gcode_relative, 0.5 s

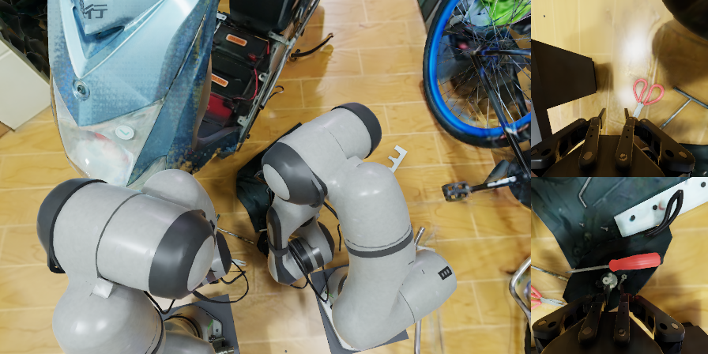R 206 -120 67, -4 1 -100, -23 -97 0, 24. L 152 141 131, -33 2 -95, 94 -8 -33, 40. Camera 87 -4 1212, 30 -7 -95, -23 -97 0

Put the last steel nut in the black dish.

T1 G91 G1 X-0.6 Y0.7 Z46.1 A-0.1 B0.1 C0.1 S24.1
T2 G91 G1 X0.0 Y0.0 Z0.0 A0.0 B0.0 C0.0 S40.3
